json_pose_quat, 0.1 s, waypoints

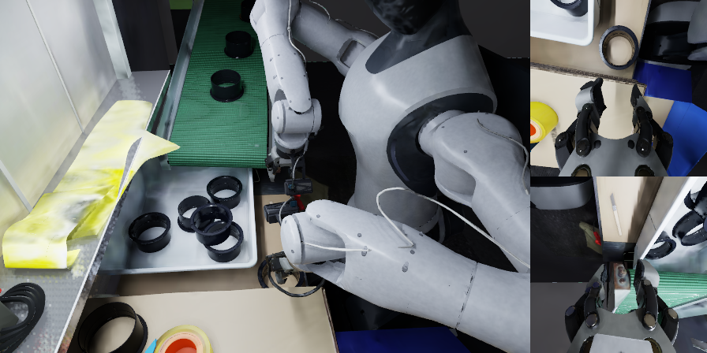R 258 -90 205, 6 -29 -95, 100 5 5, 49. L 287 227 207, 4 -40 -92, -100 -9 0, 43. Camera 402 628 818, -10 -75 -65, -99 14 0
{"right": {"position": [0.258, -0.090, 0.205], "rotation": [0.125, 0.683, 0.715, -0.087], "gripper": 0.049}, "left": {"position": [0.287, 0.227, 0.207], "rotation": [0.138, 0.723, -0.660, 0.151], "gripper": 0.043}}

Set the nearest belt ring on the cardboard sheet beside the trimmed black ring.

{"right": {"position": [0.267, -0.098, 0.254], "rotation": [0.119, 0.727, 0.673, -0.061], "gripper": 0.050}, "left": {"position": [0.304, 0.246, 0.229], "rotation": [0.142, 0.736, -0.640, 0.167], "gripper": 0.044}}
